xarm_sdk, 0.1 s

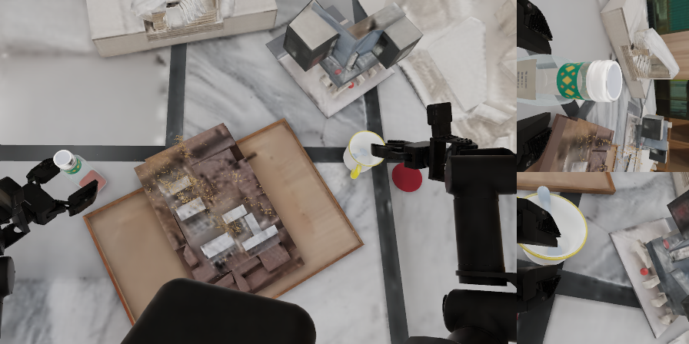R 520 -413 80, 47 37 -80, 28 -92 -26, 26. L 443 353 103, 73 -55 -41, -60 -80 0, 77. Camera 146 -4 1020, 30 -7 -95, -2 -100 7
right.set_servo_cartesian([520.3, -412.9, 80.3, -162.0, -32.7, 7.0])
right.set_gripper_position(265)
left.set_servo_cartesian([443.0, 353.2, 103.0, 179.3, -66.1, -36.3])
left.set_gripper_position(795)

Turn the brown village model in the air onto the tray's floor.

right.set_servo_cartesian([517.9, -423.0, 109.7, -162.7, -33.1, 7.4])
right.set_gripper_position(355)
left.set_servo_cartesian([429.9, 366.3, 112.7, 179.6, -66.0, -36.4])
left.set_gripper_position(849)
